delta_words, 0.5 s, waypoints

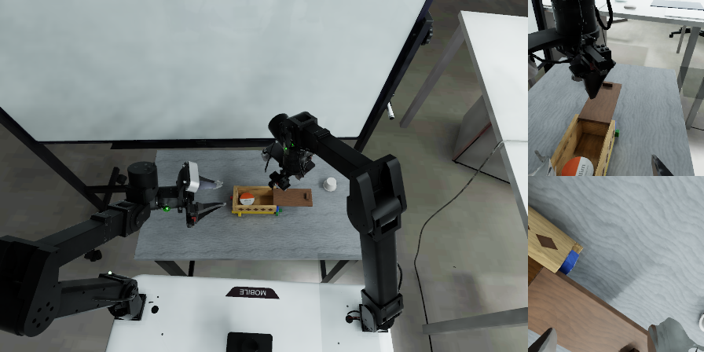R 91 760 432, 2 100 -2, 75 0 66, 54. L -106 676 347, 95 23 21, 23 -7 -97, 58. Camera 817, 1 86 51, 100 -1 0

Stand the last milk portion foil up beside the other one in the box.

R right 133 down 3 away 36 ccw 18 tipleft 1 open 7 L right 66 up 29 near 21 tipaway 4 cw 21 tipright 13 open 1
